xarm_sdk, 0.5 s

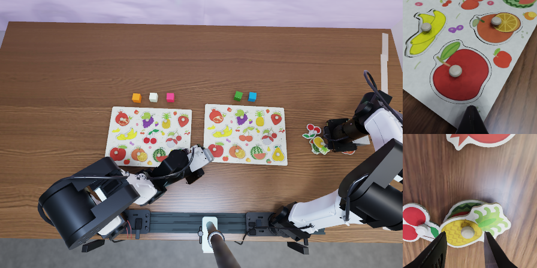R 265 -433 45, 2 -1 -100, -100 -9 -2, 30. L 204 -21 18, 42 -70 -58, -86 -51 0, 0. Camera 60 0 795, 29 -1 -96, 1 -100 1
right.set_servo_cartesian([265.2, -432.6, 44.9, -179.1, -0.9, -84.7])
right.set_gripper_position(261)
left.set_servo_cartesian([203.6, -21.2, 18.2, -179.5, -54.4, -59.8])
left.set_gripper_position(0)

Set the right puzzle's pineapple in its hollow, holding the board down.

right.set_servo_cartesian([263.1, -430.2, 30.0, -179.6, -0.5, -84.9])
right.set_gripper_position(263)
left.set_servo_cartesian([196.7, -10.0, 0.9, -180.1, -49.7, -58.9])
